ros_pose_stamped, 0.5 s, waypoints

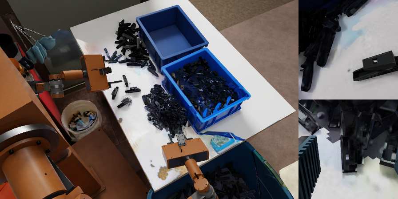R 442 -235 48, 36 74 -56, 90 -44 0, 46. L 423 166 104, 87 -11 -49, -37 -80 -48, 88. Camera 113 -465 988, 32 40 -86, 78 -63 0
right_pose: {position: {x: 0.4416, y: -0.2350, z: 0.0481}, orientation: {x: -0.750, y: -0.468, z: -0.396, w: 0.247}}
right_gripper: {position: 0.0463}
left_pose: {position: {x: 0.4234, y: 0.1665, z: 0.1043}, orientation: {x: -0.810, y: 0.297, z: -0.493, w: 0.115}}
left_gripper: {position: 0.0880}

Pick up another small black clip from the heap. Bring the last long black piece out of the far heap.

right_gripper: {position: 0.0460}
left_pose: {position: {x: 0.5309, y: 0.1210, z: 0.0579}, orientation: {x: -0.859, y: 0.008, z: -0.507, w: 0.065}}
left_gripper: {position: 0.0879}
